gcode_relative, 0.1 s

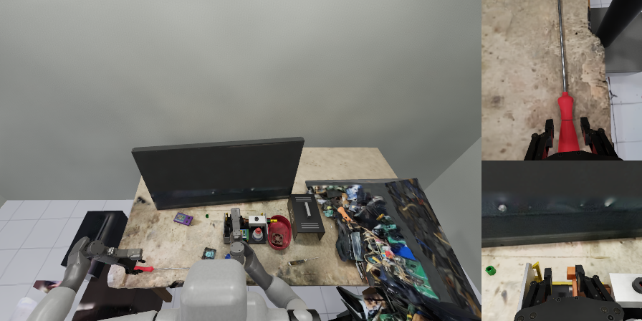R 490 -27 139, 92 5 -40, 7 -100 4, 32. L 273 420 58, 2 -50 -86, -100 -3 -1, 37. Camera -82 -40 1149, 70 -2 -72, -2 -100 1

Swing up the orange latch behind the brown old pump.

T1 G91 G1 X1.0 Y-1.9 Z-1.1 A0.3 B0.4 C-0.4 S31.6
T2 G91 G1 X0.0 Y0.0 Z0.0 A0.0 B0.0 C0.0 S37.8
